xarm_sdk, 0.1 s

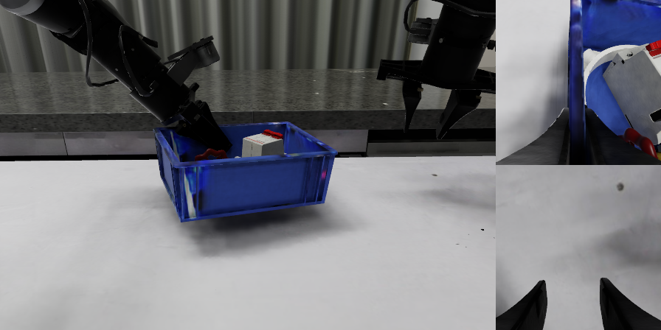R 452 -262 113, 33 0 -94, -31 -94 -11, 35. L 466 16 88, 11 -68 -72, -93 -33 17, 6. Camera -11 -19 252, 92 -1 -38, -1 -100 -1
right.set_servo_cartesian([452.4, -262.5, 113.4, -173.2, -18.3, -20.4])
right.set_gripper_position(295)
left.set_servo_cartesian([465.6, 16.4, 88.0, 166.9, -41.9, -61.3])
left.set_gripper_position(48)

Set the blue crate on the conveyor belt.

right.set_servo_cartesian([452.4, -262.7, 113.4, -173.2, -18.3, -20.4])
right.set_gripper_position(292)
left.set_servo_cartesian([467.3, 13.9, 125.2, 164.8, -45.5, -58.3])
left.set_gripper_position(0)
